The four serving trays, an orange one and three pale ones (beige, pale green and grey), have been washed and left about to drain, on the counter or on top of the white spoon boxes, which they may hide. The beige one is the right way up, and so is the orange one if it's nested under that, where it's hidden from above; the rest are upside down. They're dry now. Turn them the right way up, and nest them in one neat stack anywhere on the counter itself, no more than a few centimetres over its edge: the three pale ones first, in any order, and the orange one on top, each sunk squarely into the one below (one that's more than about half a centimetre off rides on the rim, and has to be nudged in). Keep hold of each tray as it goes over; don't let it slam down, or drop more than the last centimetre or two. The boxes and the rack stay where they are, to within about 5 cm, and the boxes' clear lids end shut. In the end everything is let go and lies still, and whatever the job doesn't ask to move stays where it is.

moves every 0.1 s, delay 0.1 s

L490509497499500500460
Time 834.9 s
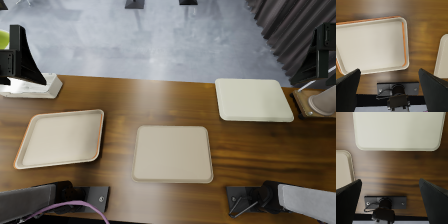C562 R587567307499588547600501501087 L413567307502590544600499499087

L479519494498499500460
L471525490498500500469
L471523488500502500490
L472521487501504501494
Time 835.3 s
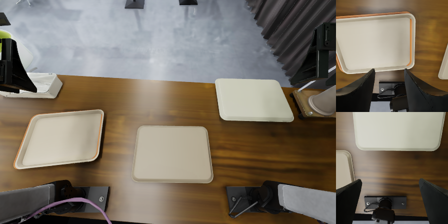C562 R587567307499588547600501501087 L405575305500592540600498504041

L483512491502505501500
L483513491501505501500
L479516492502504500500
L473521489501503500500
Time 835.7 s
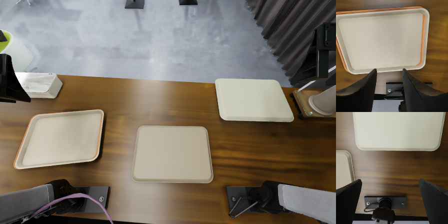C562 R587567307499588547600501501087 L397582302500592538600498504038

L473523489500503500500
L473523490500504501500
L480518493500505501500
L479520493499504500500
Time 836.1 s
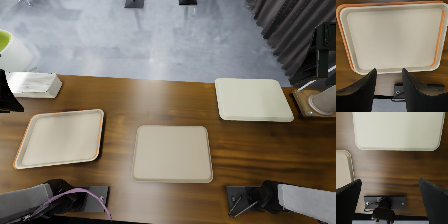C562 R587567307499588547600501501087 L387589299499593537600499506038

L475525494499504499500
L479523495498503499500
L480524494498503499500
L477523494498503500500
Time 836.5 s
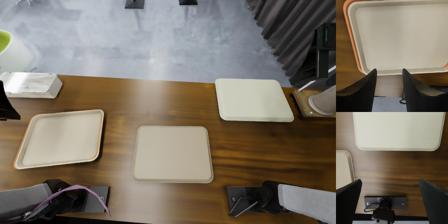C562 R587567307499588547600501501087 L379596296499594534600499506038

L473526492497502499500
L474528492496502499500
L476526492496502499500
L477524492497502500500
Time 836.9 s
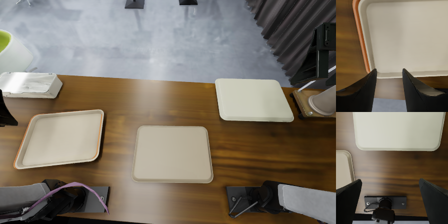C562 R587567307499588547600501501087 L370604294499595531600499508038

L478522492496502500500
L479521492496501500500
L480520492495501500500
L480518493496501501500
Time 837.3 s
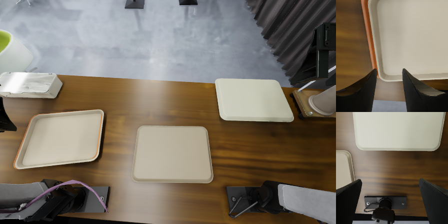C562 R587567307499588547600501501087 L363611292500596527600498508038

L481516494496501501500
L482514495496501502500
L486514496496500502500
L488513498497500502500
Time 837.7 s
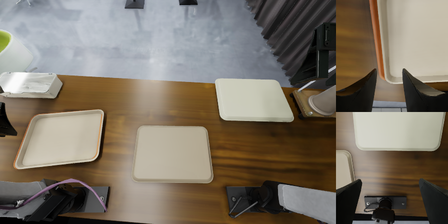C562 R587567307499588547600501501087 L359617290500597522600497509038

L492513498496500502500
L495514497496499501500
L498513497496499501500
L500513497497499500500
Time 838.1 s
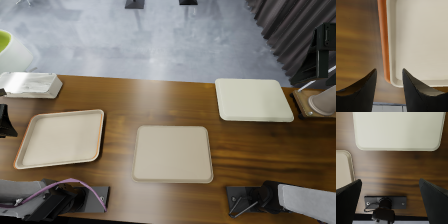C562 R587567307499588547600501501087 L356620290498598520600500510038

L500513497497499499500
L501513498497499499500
L501511499
L502510499
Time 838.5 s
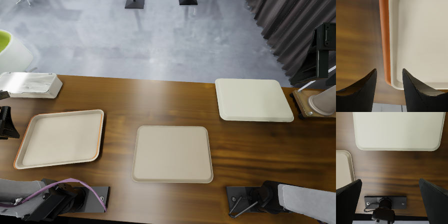C562 R587567307499588547600501501087 L356623289498598518599500511038

L502510500
L502509499
L502507499
L502505500
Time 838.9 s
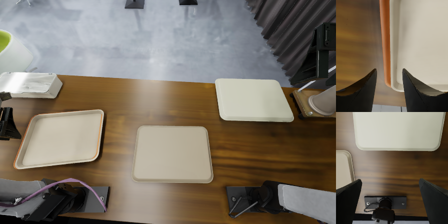C562 R587567307499588547600501501087 L356625289497598517599501512038

L502505500
L502505500
L502504500
L501502500
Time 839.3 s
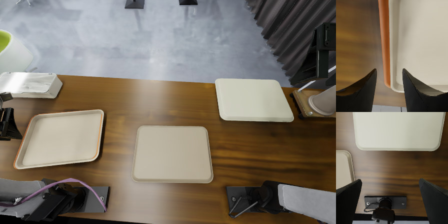C562 R587567307499588547600501501087 L356625289498599517599500511038

L501501501
hold
hold
hold
hold
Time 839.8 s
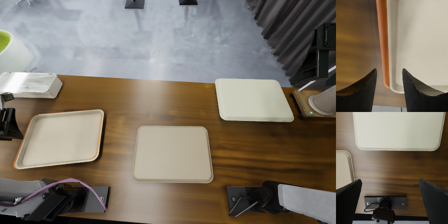C562 R587567307499588547600501501087 L356626289498599516599500511038

R500510498501503504460 L500503500
R501519497503505508460 L500507500
R500528494505509514477 L500512499
R498530491508511518500 L501517499
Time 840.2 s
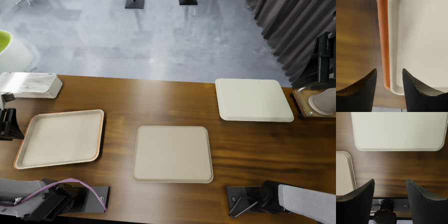C562 R588573307497589546600504498048 L356627289497599517599501511038

R495530490509512521500 L501516499
R493529491509512523500 L501514499
R492526493508512524500 L501508499
R491523495508511523500 L500504499
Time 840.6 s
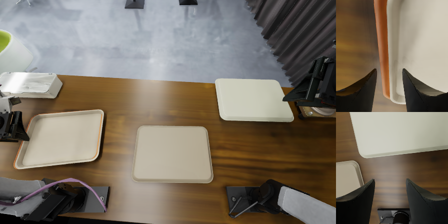C562 R589587303489584554596523483047 L356632289498599516599500511038

R491520496509511523500 L500501500
R491519496510512524500
R492517496510512524500
R491515497510512525500
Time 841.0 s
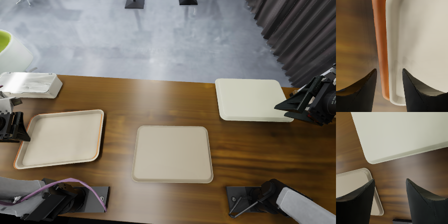C562 R589597302481576562585545471047 L356633289498599516599500511038

R491513498510512524500 L499499500500500500462
R491512498510512524500 L499497500500500500462
R492509498510512525500 L498492501500500500484
R492508498509512525500 L497487502500500500492
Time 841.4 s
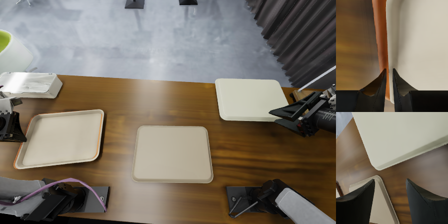C562 R589606301476566571567564463047 L356633289498599516599500511009

R492507498509511525500 L495476504501500501492
R493505499509511524500 L493467506502500501492
R493500499508507518500 L492469508503500502492
R493498499507507518500 L493470509504500503492
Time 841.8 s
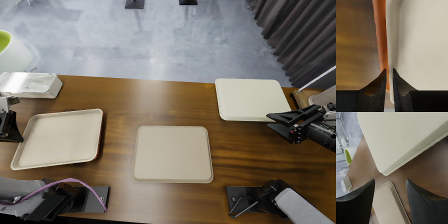C562 R588612300474555580545580460047 L356629288500599513599499511009

R495498500508508517500 L495471507504500502492
R496498499506507515500 L496474507504500502492
R495499498506508517500 L495478508505500503492
R497499499507508517500 L496481507505500503492
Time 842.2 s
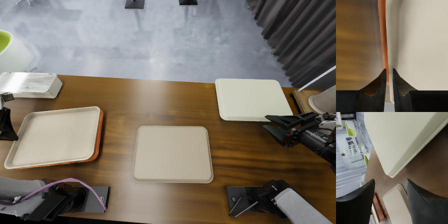C562 R587614300474546585530587462047 L356625288500599512599499511009

R496499498505507516500 L497482506505500502492
R496500498504506517500 L497482506505500502492
R497500499505506515500 L497482506505500502492
R497501498505506515500 L497484506505501503492
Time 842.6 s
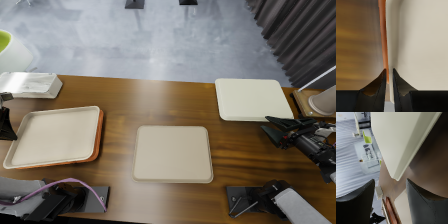C562 R587615300477538590515592465047 L355624289499599513599499511009

R496502497503505514500 L499488505504501502492
R497502497501503512500 L500492503503500501492
R498500499501502508500 L500497502
R499498500501500505500
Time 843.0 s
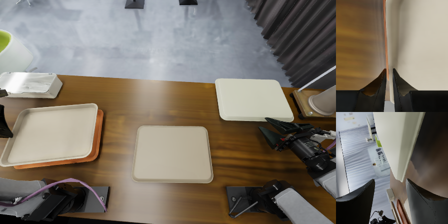C562 R587617300479533592503594467047 L355621290497599516599501511009

R499497499501500503500
R499497499
R499497499
R499497499
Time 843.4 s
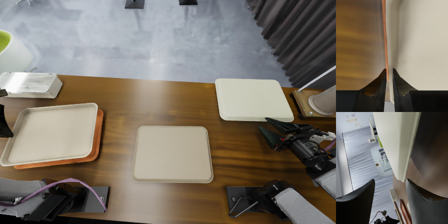C562 R587617300479533592500594466047 L355621290497599517599501511009

R499497500
R499498500
hold
hold
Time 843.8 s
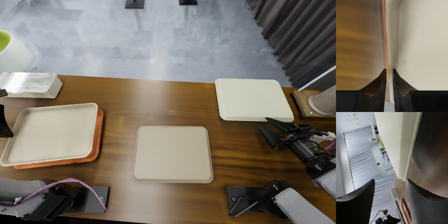C562 R586616300478532592499594467047 L355621290497599517599501511009

hold
hold
R500508500 L513498507
R500517501 L525496513500501500492
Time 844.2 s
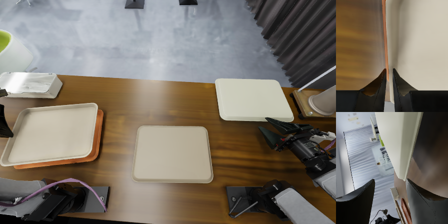C562 R586616300478531593500595468047 L355621290497599517599501511009

R499524503 L536495518
R498526504497500504500 L543499517
R498525506497500504500 L544504515496498497492
R497519504497500503500 L531507507496497497492
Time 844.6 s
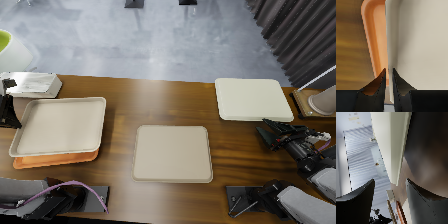C562 R587622301479529593503596471047 L365617298497598520600502507009

R497515509496501504500 L530508506496497498491
R499511515497501502500 L534508507496497499492
R501512519496502503500 L542508511496498499491
R502511514495503503500 L531508507496497499492
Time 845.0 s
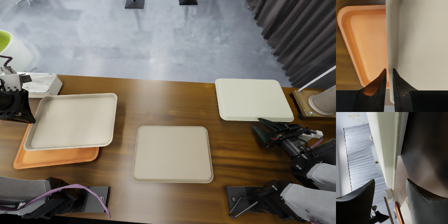C562 R586625304477528593503596472047 L375617303498598519600501506009

R505509517496503502500 L528509507496496499492
R507506523498503500500 L530509509497497500492
R508506526498503500500 L535509512497498500492
R509505522498503500500 L538510513497498500492
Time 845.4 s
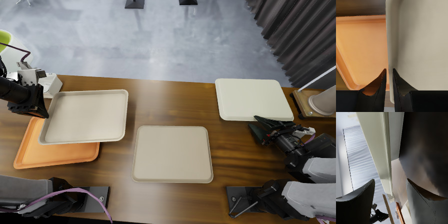C562 R585628308476530592501595469047 L386617308499598518600500505009

R509504518498504500500 L537510514497497500492
R508503516498503500500 L538510515497496500492
R507502514 L526510510497496500491
R507502511 L525510513498496501492
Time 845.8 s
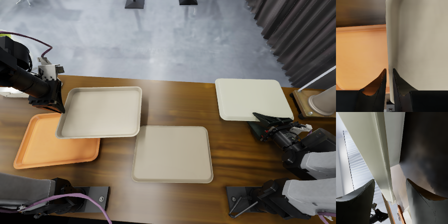C562 R585629312477531592499595468047 L399617313500599517600499503009

R506502509 L527511517498496501492
R506502509 L535511522498498501491
R506501509 L525511518498497501492
R506501508 L524511518498497501492
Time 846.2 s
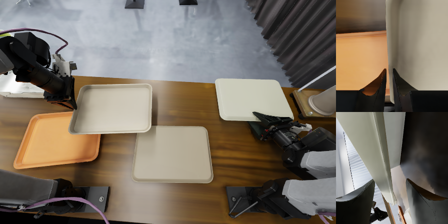C562 R586629312477531592498595468047 L410617317500599517600499503009

R504500506 L526511520498497501492
R502501503 L535511524498498501492
R501501502 L526512517497497501492
R501499501500500500460 L526512516497497501492
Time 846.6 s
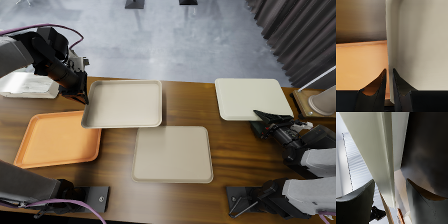C562 R587629314479532592500595467047 L419617323501598518600499502009

R500497501501500500460 L528512518497496502491
R499497499501500500473 L535512522497497502491
R498503496498501501476 L526512515497497501491
R498497496499501501476 L526514514497497501491
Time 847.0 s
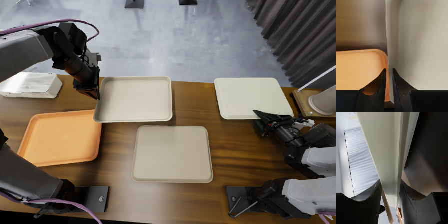C562 R588627315477529593501595470025 L430617328501599517600499502009

R498492497501501500476 L529515515497497502492
R498487498503501500490 L538518518498498502491
R498491498 L528517512497498502492
R498486500503501502479 L527519509497497502491
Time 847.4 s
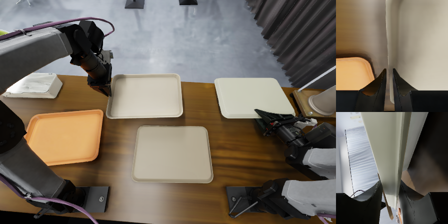C562 R588624316478527594502596472022 L440618333501599517600499502009

R498480502505501502480 L529521511498496502492
R498474504507501501480 L537524513499497502492
R498481503505501502483 L528522509498498502492
R499476506506501502485 L523524509499497502491
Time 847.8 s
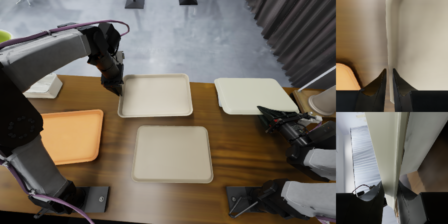C562 R587618317478522595502598478016 L450621335501599515600499502009

R500466510509501501486 L520527510499497502491
R501461512510501500486 L519527510500497503492
R502453511512500500490 L514528507499498503491
R502450508511500500487 L507527505499498502491
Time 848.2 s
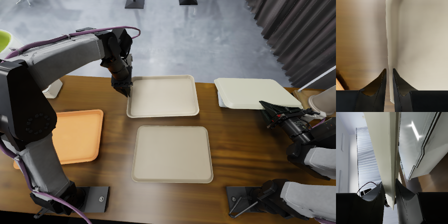C562 R587612320479516596501599483013 L457626336501599515600499503009

R501448506511500500488 L502526506
R496447504510500499490 L499527503499498503491
R492448502508500499491 L498529499497499503491
R490443501509500498491 L497530496496499504491
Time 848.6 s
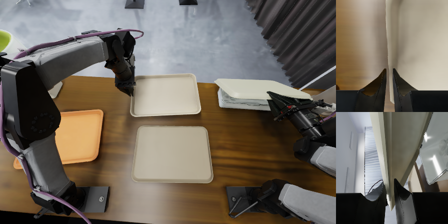C562 R587600322479510597498599489010 L459627339502598518600497504009

R486440501510500496491 L496530494495499504491
R480441501509500496491 L496528494495499504492
R478444500508501496491 L497526495496499504491
R479445500508502496491 L497524495496499504491
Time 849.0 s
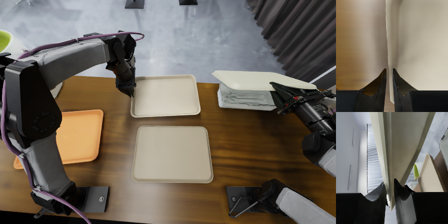C562 R580587323476509597497599490010 L459629339502598518600498504009

R481445501509503496491 L497524495496499504492
R489456501509504496491 L497517495496499503514
R498468500508504497491 L497511495496499503506
R504477499506504497491 L495496492496500502514
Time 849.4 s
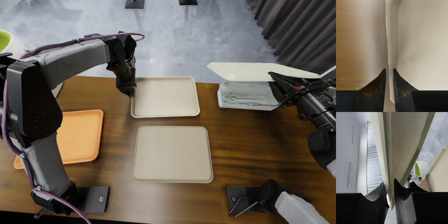C562 R574577323476507597499600492010 L459630339501598518600498505014

R503481499506503498491 L494483491497500500507
R502478498507501497491 L490474488500500494508
R501477498508501497491 L487467484503501488500
R500480498506500497491 L484469482503501489500
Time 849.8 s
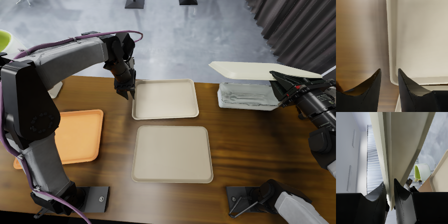C562 R574577324479507597499600493010 L458626334504599512600495505025

R500487498504500498491 L482479477503502487500
R500494499 L482490469501504486500
L481495466499504486500
L481495467500504485509
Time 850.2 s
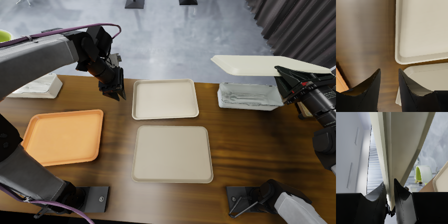C562 R574572323479503598501600497010 L452618326519597515598480506026

L482496465501505483509
L485498468501505485505
L485498469501505485500
L485498467502506483500
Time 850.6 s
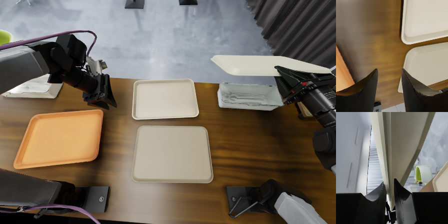C562 R574572323479503598501600497010 L445615316535592515593464506035

L484499466502505484500
L485498466502506484500
L488498467502506484500
L489499471502506486500
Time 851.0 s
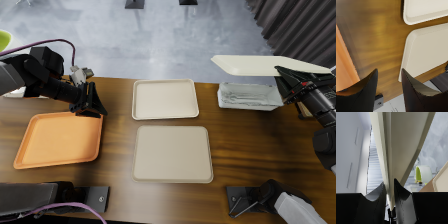C562 R574572323479503598501600497010 L438613306550585516586449506035

L491500476503506488500
L495501483503506491500
L496501485503505493500
L497502485502504494500
